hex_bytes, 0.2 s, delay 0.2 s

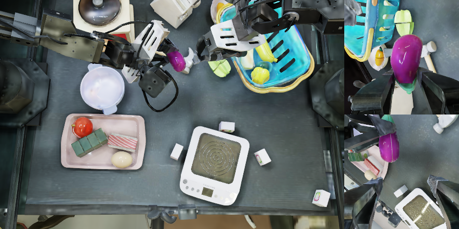R 85 643 296, -56 83 -3, 78 53 32, 57. L 7 688 330, 69 68 24, -52 70 -48, 25. Camera 848, 1 97 25, 100 -1 0

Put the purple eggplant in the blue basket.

8057EF82B80C8097F00C08028007FF800800800B3D
